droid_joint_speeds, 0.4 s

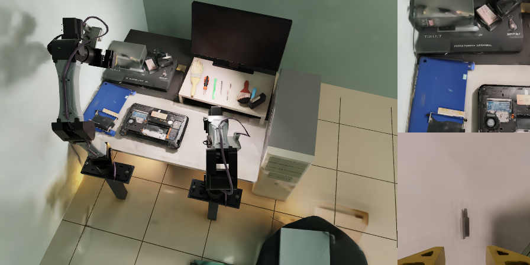R joints 14 66 35 -59 2 79, 150 -199 47, 1 -3 -100, -91 -42 1, 25. L joints 15 78 112 -86 10 12, 276 275 375, 62 -2 -78, 0 -100 2, 94. Camera -473 -274 1284, 49 12 -86, 23 -97 0

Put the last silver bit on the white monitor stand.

[0.03, 0.04, -0.05, 0.09, 0.00, 0.03, 0.73, 0.00, 0.00, 0.00, 0.00, 0.00, 0.00, 0.00]
